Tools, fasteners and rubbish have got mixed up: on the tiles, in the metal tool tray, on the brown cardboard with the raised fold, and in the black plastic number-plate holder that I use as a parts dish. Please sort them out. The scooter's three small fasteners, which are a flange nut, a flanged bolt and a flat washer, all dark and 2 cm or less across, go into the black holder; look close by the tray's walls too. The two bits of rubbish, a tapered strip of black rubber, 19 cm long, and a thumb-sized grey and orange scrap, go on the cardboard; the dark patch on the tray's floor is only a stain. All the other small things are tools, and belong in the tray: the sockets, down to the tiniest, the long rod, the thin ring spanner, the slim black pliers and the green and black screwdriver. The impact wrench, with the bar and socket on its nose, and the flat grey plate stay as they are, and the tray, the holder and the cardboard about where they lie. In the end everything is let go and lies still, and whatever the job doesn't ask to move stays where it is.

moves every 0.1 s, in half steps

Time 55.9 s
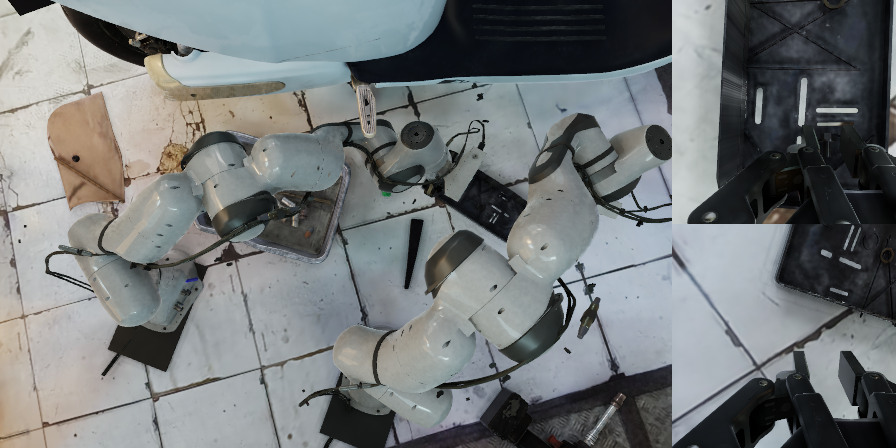C582 R625803323482598502405482527031e554686252 L568829328537593491448512415026e444719301

L467436490504504501500
L453426474507508502500
L442436448510514505500
L434450430515520506500
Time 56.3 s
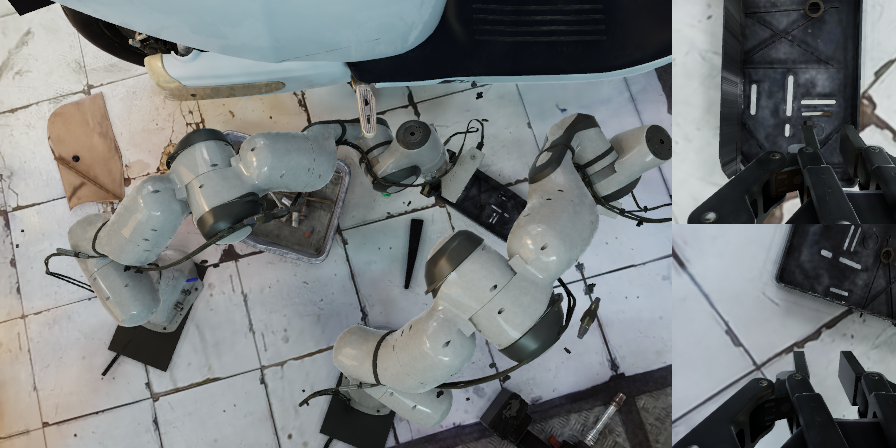C582 R625803323482598502405482527031e554686252 L563819325536593493446514417026e439708299

L440466428516520505500
L437478426518526504507
L433484428520528504507
L429488429523530505506
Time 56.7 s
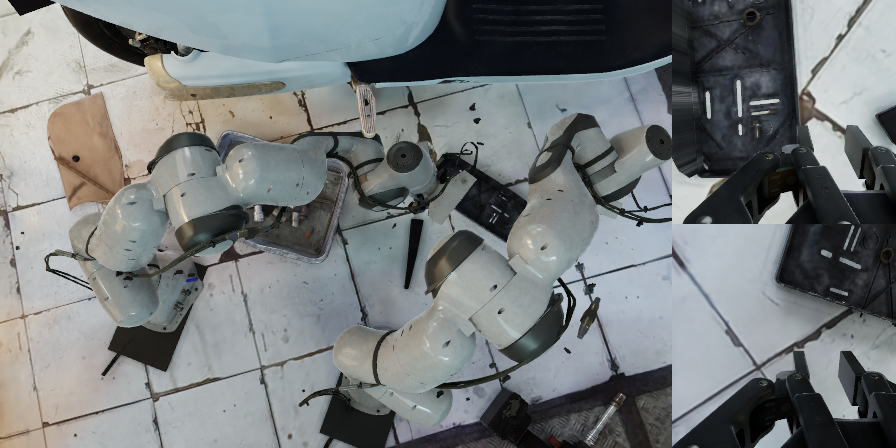C582 R625803323482598502405482527031e554686252 L554816314533594495438517423033e435699293

L447488450518524502500
L441488457518528502500
L434486461518534502500
L427488459518538502500
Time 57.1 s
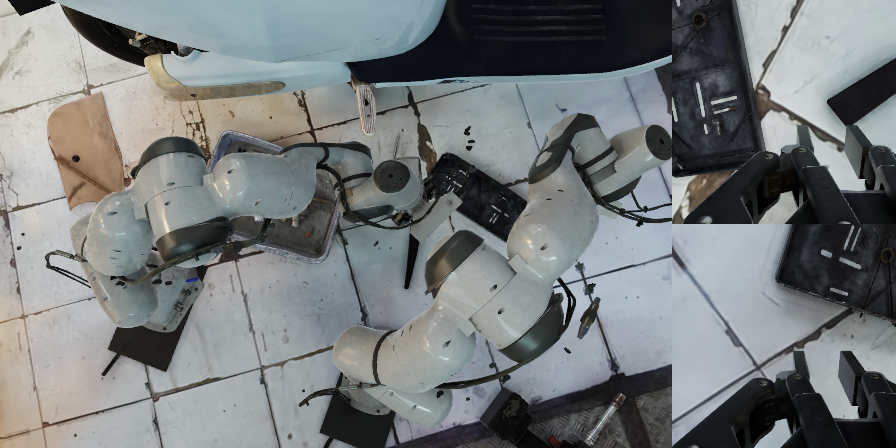C582 R625803323482598502405482527031e554686252 L545816307530596498429520432033e430692289

L419486460518542502500
L413482462518544502500
L421480468515542501500
L419476473515544501500
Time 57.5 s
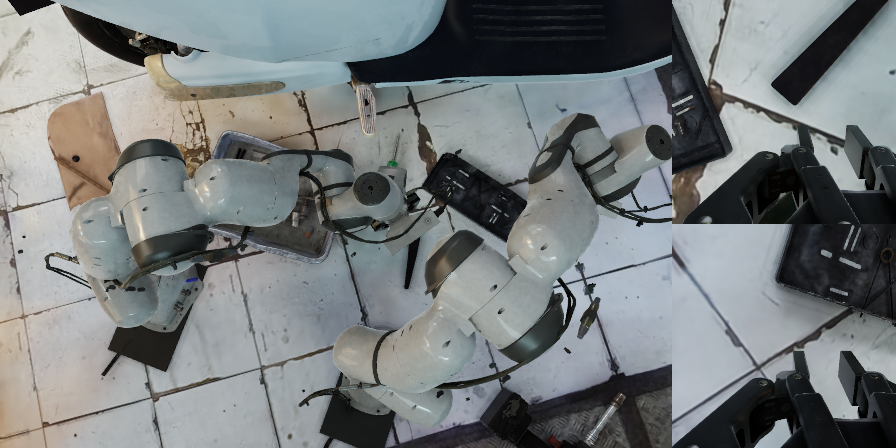C582 R625803323482598502405482527031e554686252 L532815302526596499418522447033e424685285

L418472477514548504500
L435474482513542502500
L433470483514544504500
L428466482515548506500
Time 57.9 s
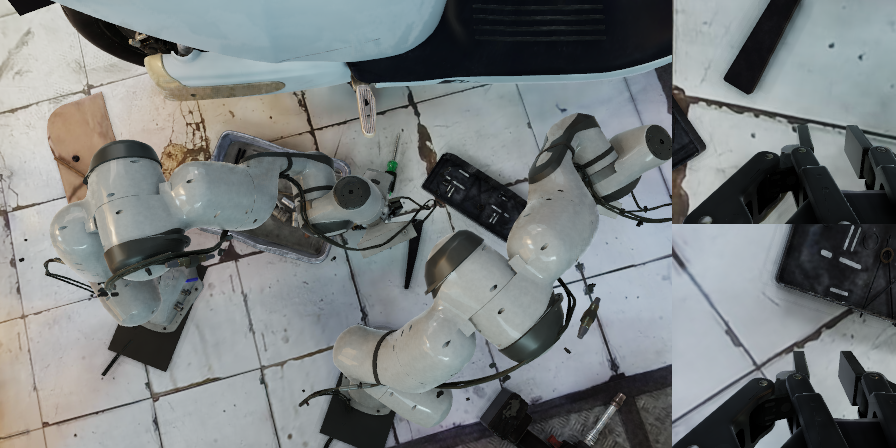C582 R625803323482598502405482527031e554686252 L521814300524597499410521461033e417680283

L446468483512542504500
L437466483511544507500
L431464483511548507500
L449468486508540506500
